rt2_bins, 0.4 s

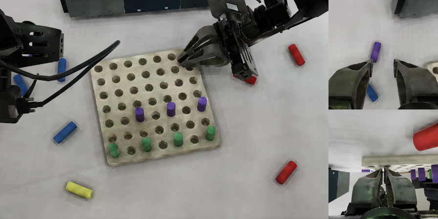R 401 -31 28, -17 82 -55, -98 -18 3, 2. L 411 220 56, 49 -7 -87, -9 -100 3, 31. Camera -1 5 702, 42 0 -91, 0 -100 0

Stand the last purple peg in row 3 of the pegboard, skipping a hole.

0 128 128 128 128 128 128 252 131 132 125 130 127 117 137
